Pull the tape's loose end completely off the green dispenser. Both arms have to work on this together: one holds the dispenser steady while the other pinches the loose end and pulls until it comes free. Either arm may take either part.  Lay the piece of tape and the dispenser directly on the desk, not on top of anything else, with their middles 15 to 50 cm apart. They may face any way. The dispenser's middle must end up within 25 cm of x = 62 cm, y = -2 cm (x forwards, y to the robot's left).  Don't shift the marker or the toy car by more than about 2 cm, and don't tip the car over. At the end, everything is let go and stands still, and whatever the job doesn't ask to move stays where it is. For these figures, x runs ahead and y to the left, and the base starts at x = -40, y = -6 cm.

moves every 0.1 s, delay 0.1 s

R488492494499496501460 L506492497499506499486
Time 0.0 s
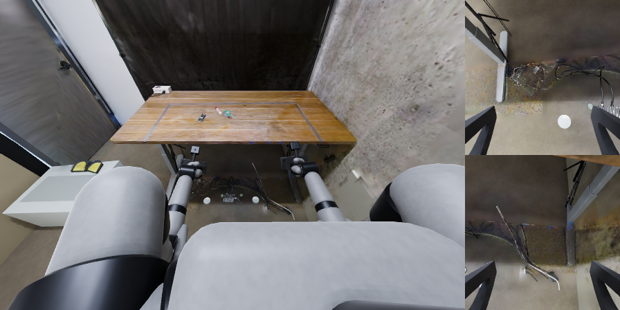C546 R582650385511564576599483500083e572601265 L445655382490568573598519496086e451601265

R475489484498491501460 L513483495498512498486
R472487484499490502460 L513483494498513499492
R473495480497491502474 L513485493497513499500
R472494478496490502490 L515487489496514498500
R471492481497490502500 L513486491497512499500
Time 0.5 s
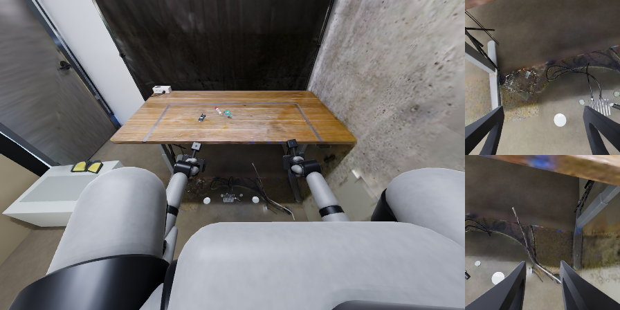C546 R570641379498564577598485515030e576601260 L451645380506569572595517475074e444598262

R473490482497490502500 L513485492497513499500
R471491480496490502500 L517485491496515498500
R472492481497490502500 L513484492497513499500
R472491481497490502500 L512482493498512499500
R471491479497490502500 L515481492497514498500
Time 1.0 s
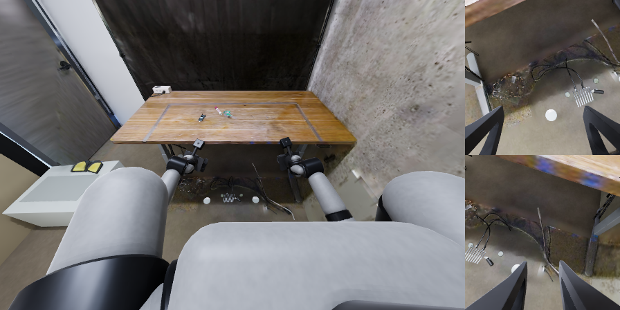C546 R559634373486566574595487529030e580601256 L456639376521571567589514457074e435594261

R472491481497490502500 L514484493497513499500
R472492481497490502500 L512482494497513499500
R472490480496490502500 L515481492497514499500
R472490481497490502500 L513482493498512499500
R473489482497490502500 L513482493498513499500
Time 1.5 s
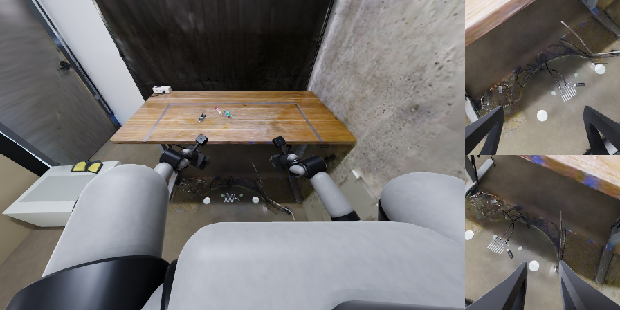C546 R545627365471567568589491546030e584599254 L463630373537573557577511437074e427587262

R472488481497490502500 L515483491497514498500
R472488483498491502500 L514481493498513499500
R473487483498490501500 L514480493498513499500
R471487480497489501500e512490507 L515480491497515498500
R473486483498490502500 L513481493498513499500
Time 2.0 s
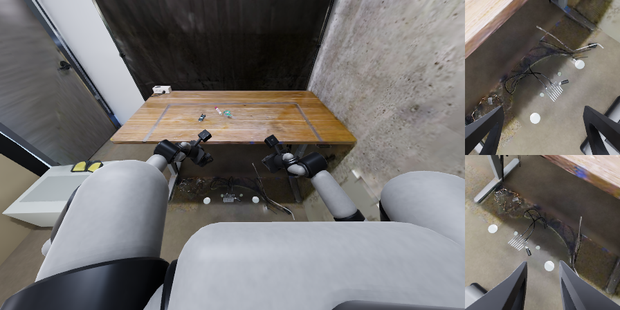C546 R532620358459568561581496559030e587597255 L469623369550574545562506422074e422580264

R477486485498491501500 L513481494498513499500
R476488483498491501500 L515482492497513498500
R474487483498491502500 L513482493498512499500
R485494489498494501500e507491508 L507488496499507500500
R488496490498495500500e508490509 L507491495499507499500
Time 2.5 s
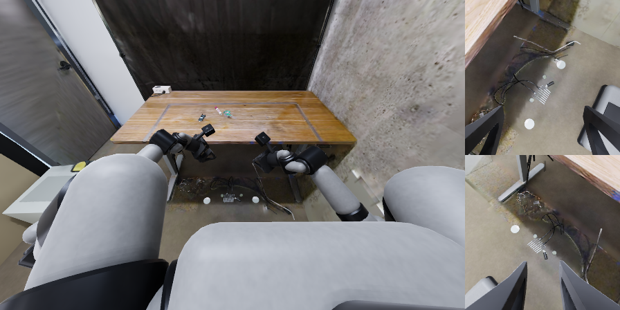C546 R522613352449567554572499569030e590594259 L475615367557574535548504412074e418574267

R489495492499496499500 L507492494498507499500
R488496491499496500500 L507491495498507499500
R490497492498496500500 L506491497498506500500
R491497492498497501500e506492507 L504494497498504500500
R492497493499497501500e507491507 L503495497499503500500
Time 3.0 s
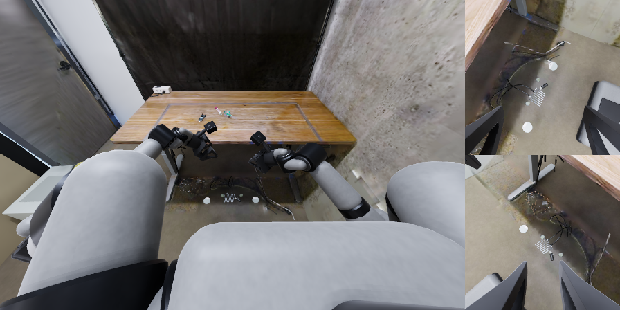C546 R516609349445567550567500574030e592590262 L477611365561574528539502408074e417571269

R494499495 L503496496499504499500
R494500495499498499500 L504495496499504499500
R494500494499497499500 L504494497499504499500
R496500495e507491506 L503496498499503500500
R498502496e506493504 L502498498
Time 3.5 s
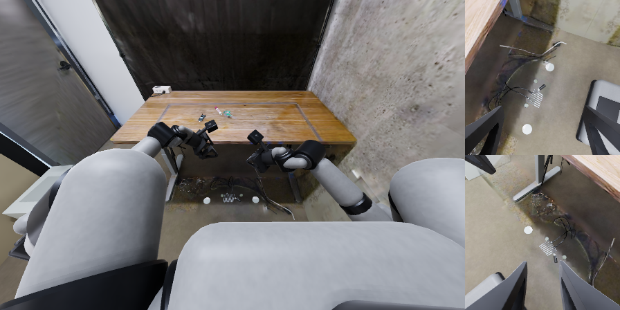C546 R514608347444567548565499576030e593588264 L479609365563574525535502406074e417570269

R500502499 L500500498
R501505499 L500500498
R501505499 L500500498
R501505498 L500500498
R500504498
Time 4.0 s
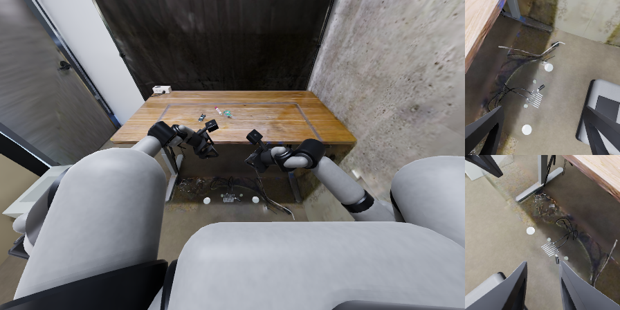C546 R514607347443567548564500577030e594587265 L479609364563574524534502406074e417569270

R500503499
hold
hold
B505500501
B510500501
B515500501
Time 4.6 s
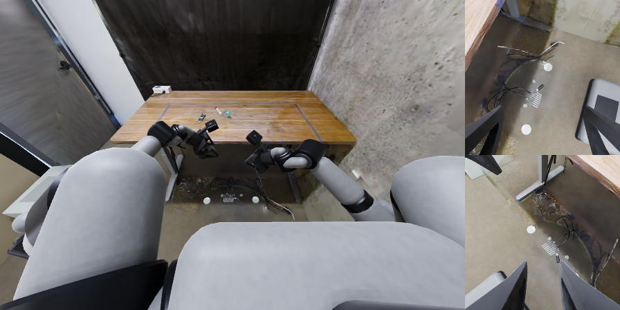C546 R513608347443567548564500577030e594587266 L479609364563574524534501406074e417569270

B518500500
B519500500
B519501500
B519501500
B520501500
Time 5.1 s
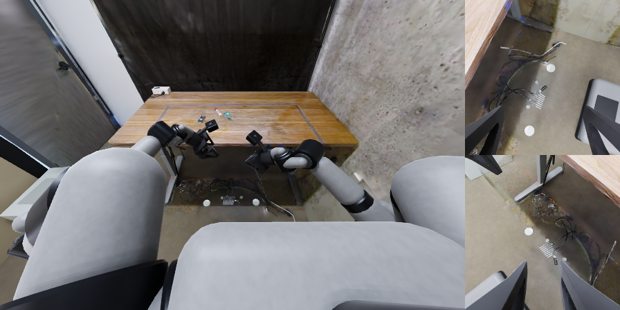C546 R513608347444567548564500577030e594587265 L479609364563574524534501406074e417569270

B520501500
B520501500
B520501500
B519501500
B519501500
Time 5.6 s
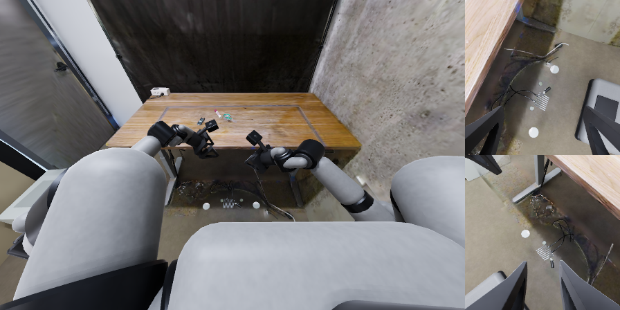C546 R514608347444567548564500577030e594587265 L479609364563574524534501406074e417569270

B519501500
B519501500
B519501500
B519502500
B519502500
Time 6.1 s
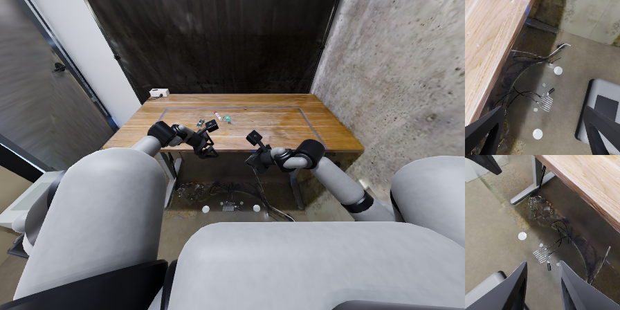C546 R514608347444567548564500577030e594587265 L479609364563574524534501406074e417569270

B520502500
B520501500
B520501500
B520501500
B519501500
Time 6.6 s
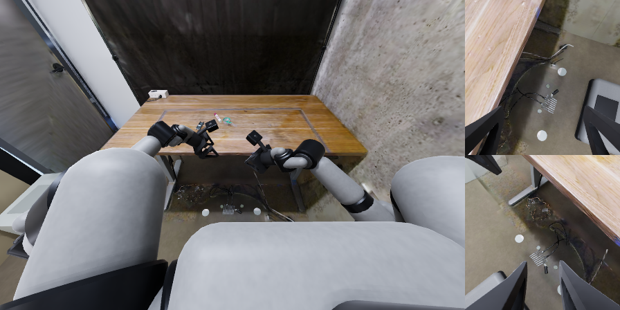C546 R514608347444567548564500577030e594587265 L479609364563574524534501406074e417569270

B519501500
B519501500
B519502500
B519502500
B519502500
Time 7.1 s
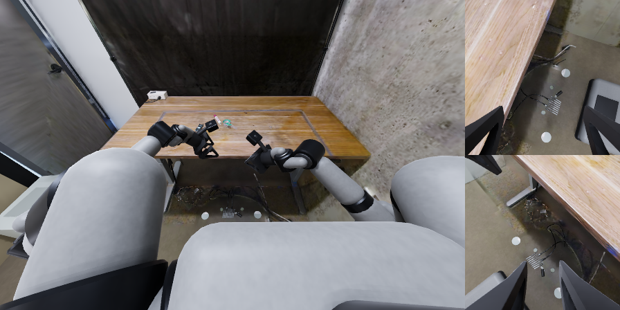C546 R514608347444567548564500577030e594587265 L479609364563574524534501406074e417569270

B519501500
B520501500
B520501500
B520501500
B520501500
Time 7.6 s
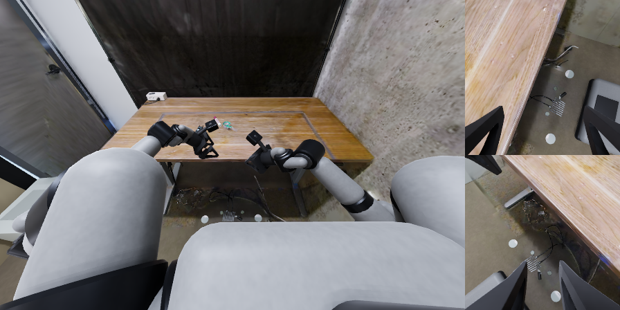C546 R514608347444567548564500577030e594587265 L479609364563574524534501406074e417569270

B519501500
B519502500
B519502500
B519502500
B519501500
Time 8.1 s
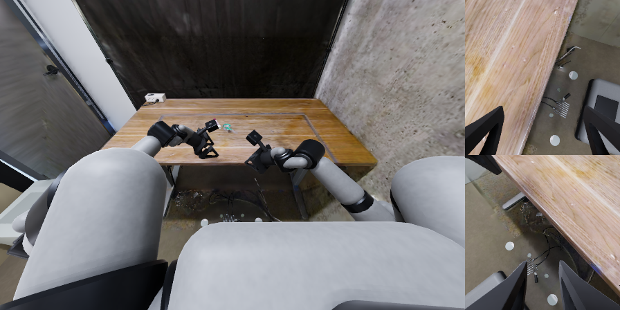C546 R514608347444567548564500577030e594587265 L479609364563574524534501406074e417569270

B519501500
B519501500
B520501500
B520501500
B520501500
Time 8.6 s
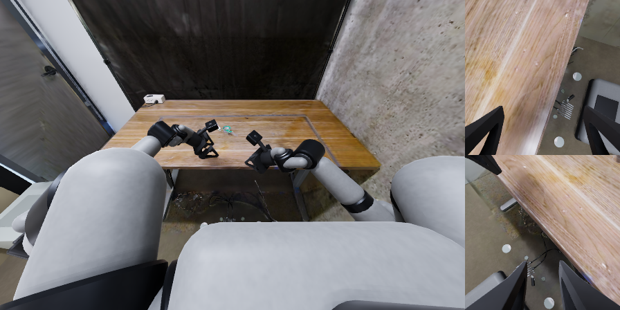C546 R514608347444567548564500577030e594587265 L479609364563574524534501406074e417569270

B519501500
B519502500
B519502500
B519502500
B520501500
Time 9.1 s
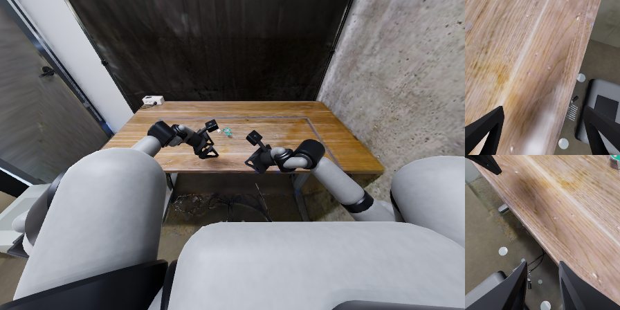C546 R514608347444567548564500577030e594587265 L479609364563574524534501406074e417569270

B520501500
B520501500
B519501500
B519501500
B519501500
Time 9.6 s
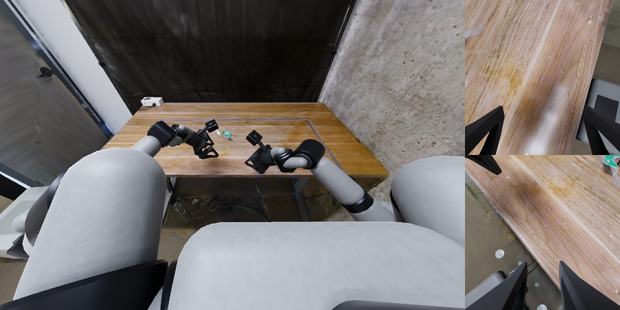C546 R514608347444567548564500577030e594587265 L479609364563574524534501406074e417569270

B519502500
B519502500
B519502500
B519501500
B520501500
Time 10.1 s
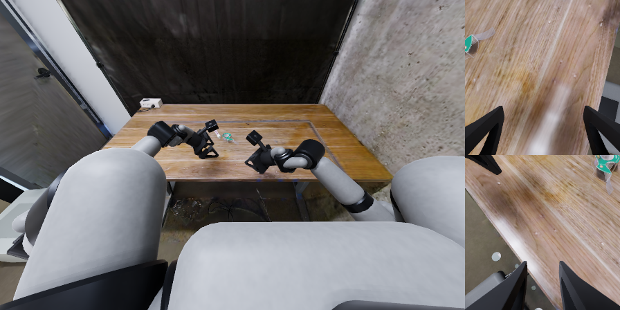C546 R514608347444567548564500577030e594587265 L479609364563574524534501406074e417569270

B520501500
B520501500
B520501500
B519501500
B519502500
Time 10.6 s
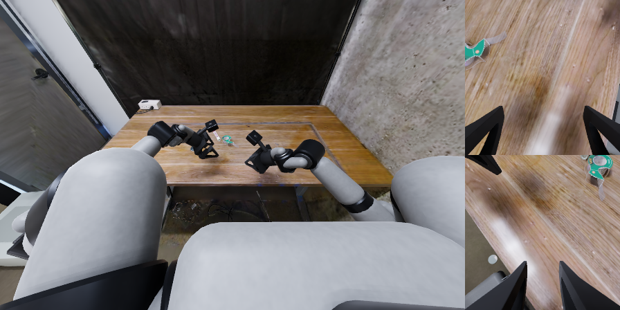C546 R514608347444567548564500577030e594587265 L479609364563574524534501406074e417569270

B519502500
B519502500
B519501500
B519501500
B519501500
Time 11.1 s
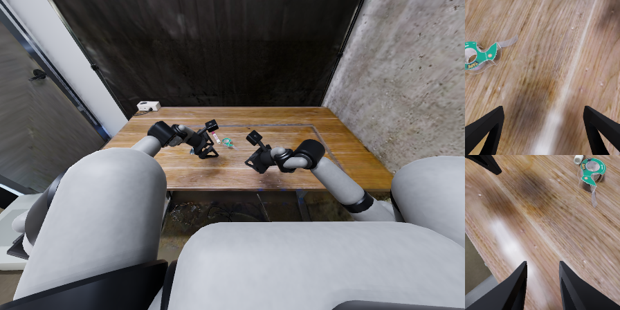C546 R514608347444567548564500577030e594587265 L479609364563574524534501406074e417569270

B520501500
B520501500
B520501500
B520502500
B519502500
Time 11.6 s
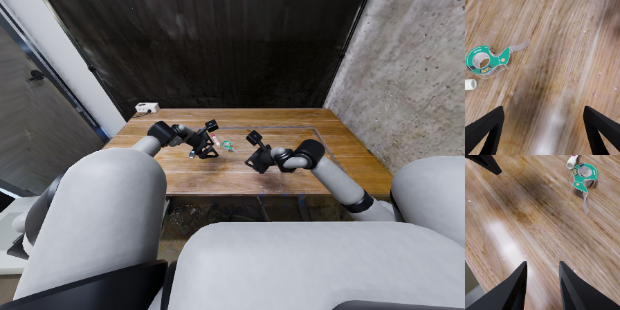C546 R514608347444567548564500577030e594587265 L479609364563574524534501406074e417569270

B519502500
B519501500
B519501500
B519501500
B519501500
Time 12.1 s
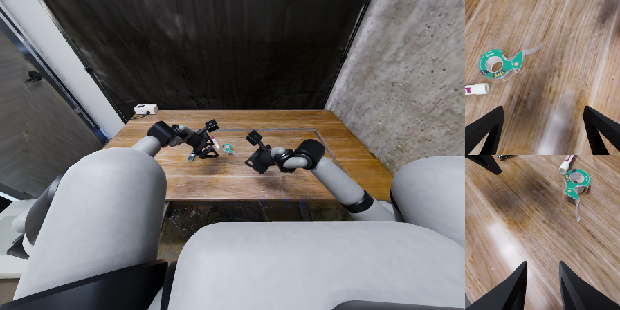C546 R514608347444567548564500577030e594587265 L479609364563574524534501406074e417569270

B519501500
B520501500
B520501500
B520502500
B520502500
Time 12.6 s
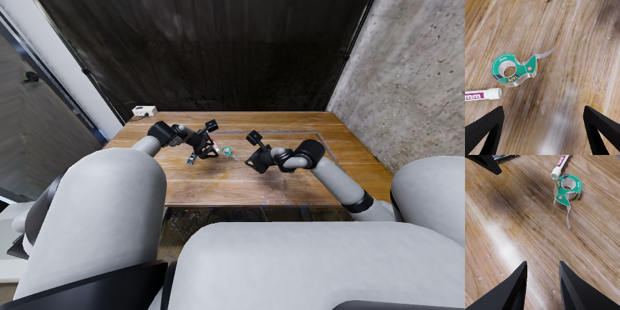C546 R514608347444567548564500577030e594587265 L479609364563574524534501406074e417569270

B519502500
B519501500
B519501500
B519501500
B519501501
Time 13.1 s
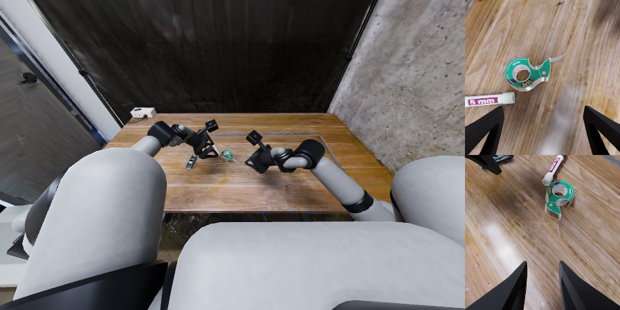C546 R514608347444567548564500577030e594587265 L479609364563574524534501406074e417569270

B519501500
B519501500
B515501500
B510501500
B505501500
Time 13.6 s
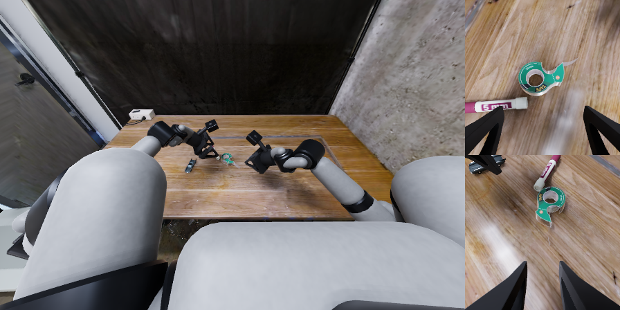C546 R514608347444567548564500577030e594587265 L479609364563574524534501406074e417569269

hold
hold
hold
R498505502 L503504503500508500500
R496510505500500501500 L505509506500516501500
R494514506500499502500 L506511509500519501500
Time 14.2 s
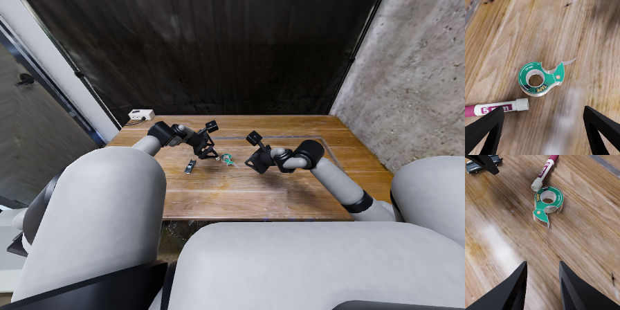C546 R514611348444568548565500576030e594586266 L479613365565575514521500402074e419568273

R493512507e502494505 L510507510501520500500
R492511506501498502500e502493507 L511507510501520500500
R494510507 L511509509500520500500
R494512506 L512509508500520500500
R493513505500499501500 L512509508501520500500
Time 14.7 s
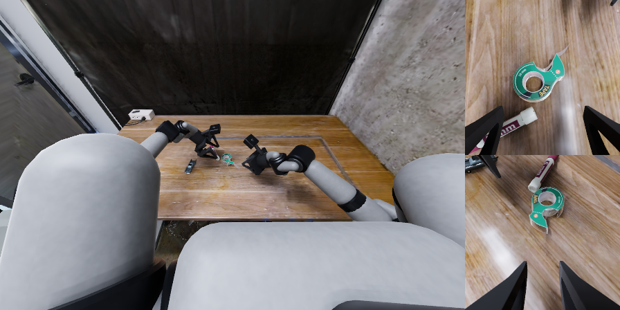C546 R511618351443566548564500577030e594586267 L481618369565576493490500401074e426567283

R492509505501498502500 L512507508501519500500
R493507505e500496506 L511506507501516500500e523487527
R494507504e500496506 L511504506501512500500e520483524
R496502503 L507499506501507500500
R497502503500499502500 L507498505501507499500
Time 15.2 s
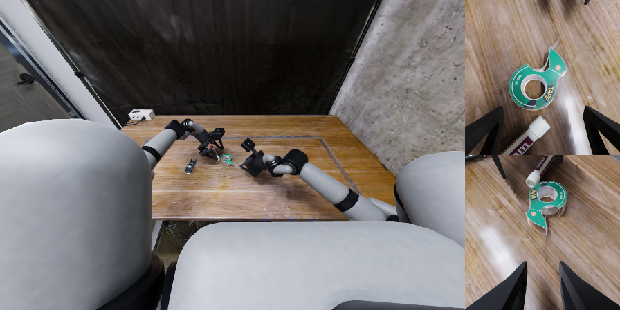C546 R509622354441565548563500577030e593585269 L484622371561576478466500406074e438563295

R495503502 L507502503500509499500
R495506501 L507504504500510500500e526485521
R494505502 L509503505501510500500e531480525
R495502502 L509497506502507500500
R496500501 L510496503501504499500
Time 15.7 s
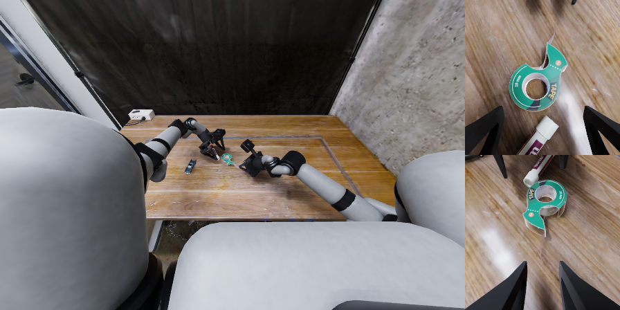C546 R508624355441565548563501577030e592586269 L485624372557576470454499411074e446559302

R497498499 L505498501
R497499499
R497499499
R498499499 L503499500
R498499499 L502499500
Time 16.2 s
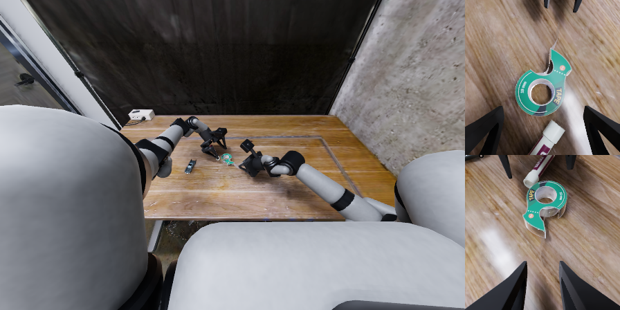C546 R508624355440564547563501578030e591586270 L486624373557576470453500412074e448559303

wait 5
R495505503501499500500 L505506498
R491510506 L509511497
R491512506 L511511498
R493509505 L510512496e507495504
R494506504 L507511497e507492505
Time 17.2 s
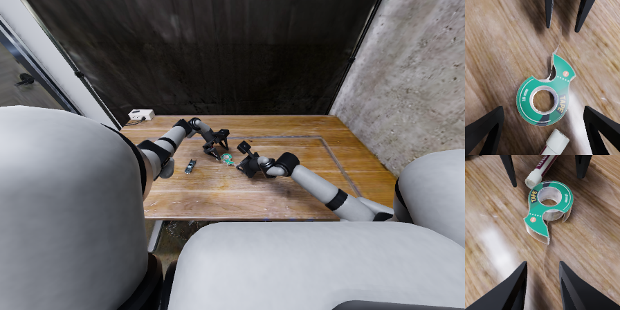C546 R504628357439564547562500579030e589587271 L489628371556577468452499413074e450559304

R495506503 L505507499
R496506503 L506501504
R496506504501500500500 L506502503
R496506503 L507505500
R497505502 L504504501e505494503
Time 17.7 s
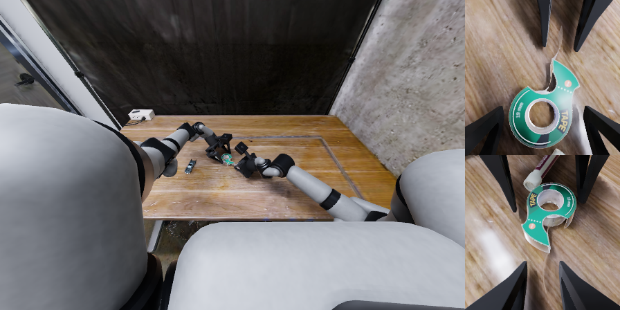C546 R502631359439563548562499579030e586588272 L492630370556576469452500412074e452558305

R499503501 L501502501e505493503
hold
L502498503
L501499503
L501499502
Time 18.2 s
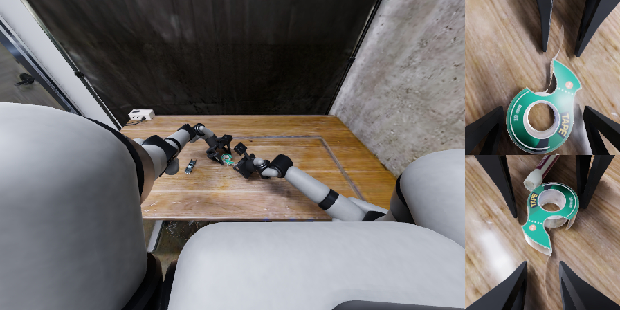C546 R502631359439563548562500579030e586589272 L491631370556576468452499412074e453557305

hold
hold
hold
hold
R500500500500499500470 L500500500500500500468
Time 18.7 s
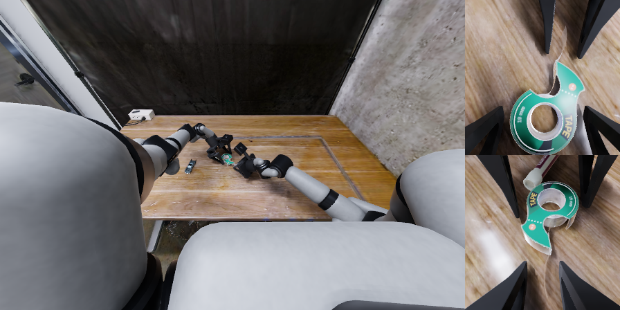C546 R502631359439563548562500579030e586588272 L492631370557576469452500412074e453557305

R500500500500499500470 L500500500500500500468
R500500500500500500484 L500500500500500500480
R499501498 L500500500500500500488
L500500500500500500488
L500500500500500500488
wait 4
R501499498
R503499497
R504499496
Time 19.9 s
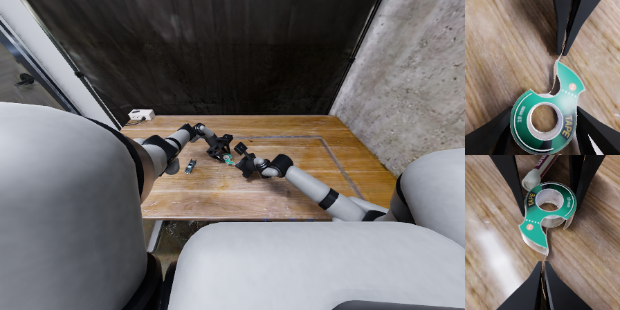C546 R502631359439563548561499579003e586588272 L492631370557576469452500412055e453557305

R505499496
R506498495
R508498495
R508497496
R510498498
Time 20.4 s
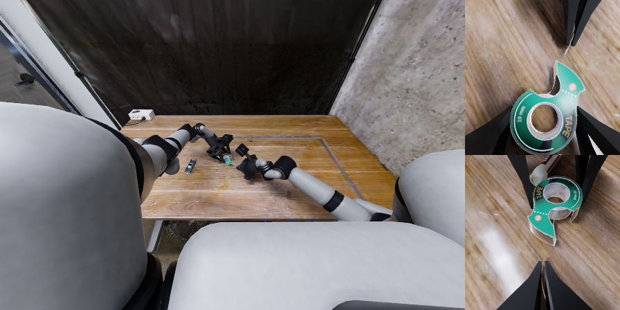C546 R504631356438563547560500580003e589587270 L492631370557576469452500412055e453557305

R510496499
R510497498
R509497498
R507498499
R505499501
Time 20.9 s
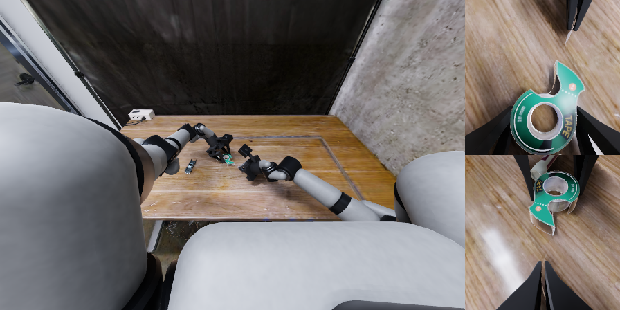C546 R506629354438563547560500580003e591587269 L492631370557576469452500412055e453557305

R504499502
R503499503
R503499503
R502499502
hold
hold
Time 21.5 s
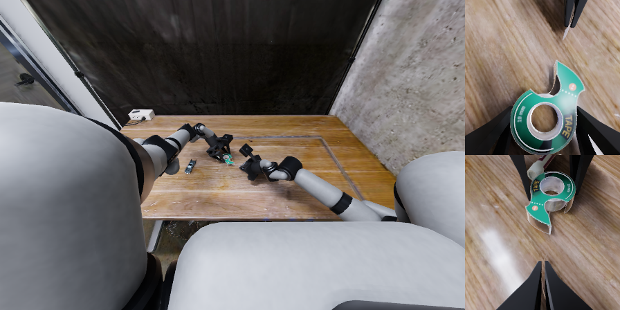C546 R507629355439563548561499579003e594585267 L492631370557576469452500412055e453557305

hold
R513498495 L500500500500500500521
R525496490 L500500500500500500521
R535499487 L500500500500500500516
R534502486
R531504485 L500486499
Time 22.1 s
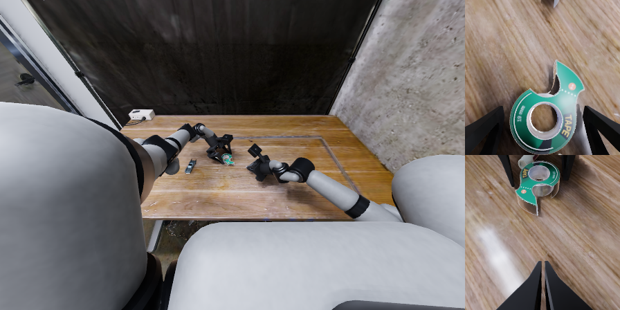C546 R520627351440563549562499578003e601581262 L493631369557576468452499412074e452554305

R528504487 L500474499e493470501
R519504489 L496472505e493472502
R511506491 L489473507503498501500
R507506492e509487499 L490481499
R506505494e508487501 L491488495
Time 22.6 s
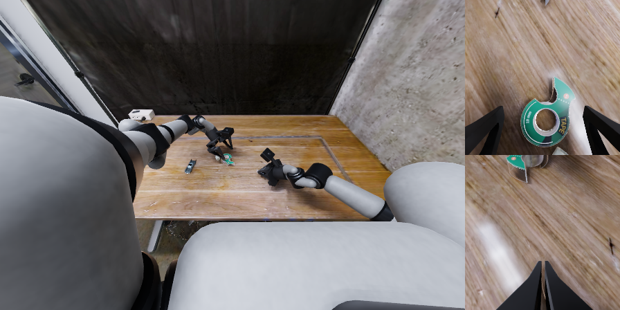C546 R527629346438563548561500579003e607576258 L493620368557576468450501413074e449547305

R507506495 L490489497
R508506499 L493489499
R506505498 L495490500
R506505498 L495492499
R506505498 L495494498
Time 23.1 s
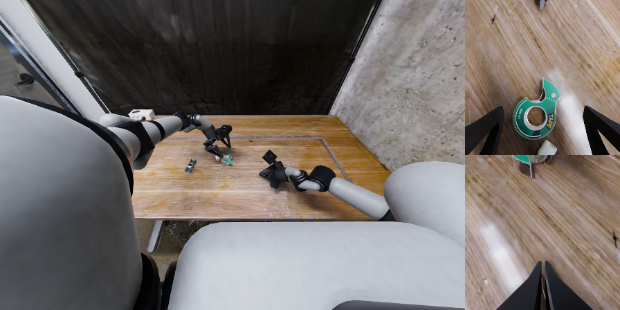C546 R529630345438563548561499579003e609573257 L491616367557576468451501413074e444544303

R506505498e504491503 L495493499
R505505498e504490504 L496494499
R504505498 L498496500
R502500502 L498499501e502495501
hold
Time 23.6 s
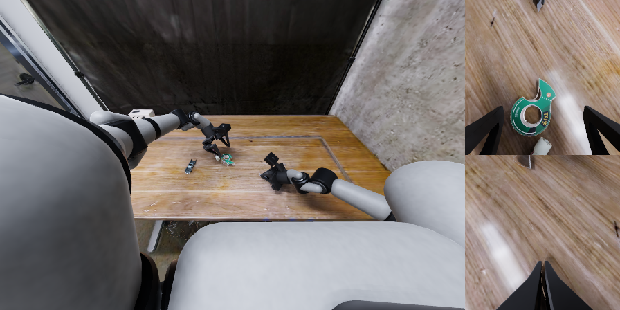C546 R531631344439563548561500579003e610571257 L490614366556576469451500413074e442542302

L498499502
L502498501
hold
hold
R500500500500500500527
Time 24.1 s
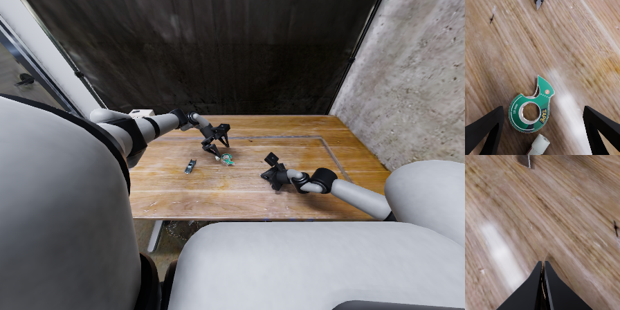C546 R531632344439563548561500579003e610571257 L489614366556577469452500412074e442541302

R500500500500500500527
R500500500500500500521
R500500500500500500505
hold
hold
